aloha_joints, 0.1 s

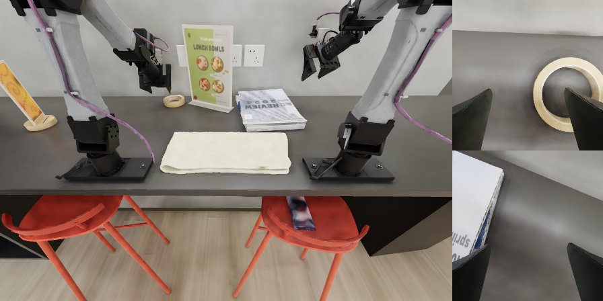R joints -11 94 69 -26 -24 -26, 414 -346 134, 66 29 -70, 40 -92 0, 87. L joints -3 100 55 5 -7 -4, 447 310 63, 77 7 -64, 7 -100 -2, 81. Camera -328 2 343, 77 1 -64, 1 -100 0
[-0.061, 1.746, 0.963, 0.089, -0.120, -0.066, 0.93, -0.192, 1.635, 1.207, -0.447, -0.420, -0.454, 1.00]

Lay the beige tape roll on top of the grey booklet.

[-0.063, 1.749, 0.969, 0.081, -0.075, -0.065, 0.92, -0.192, 1.635, 1.207, -0.447, -0.420, -0.454, 1.00]
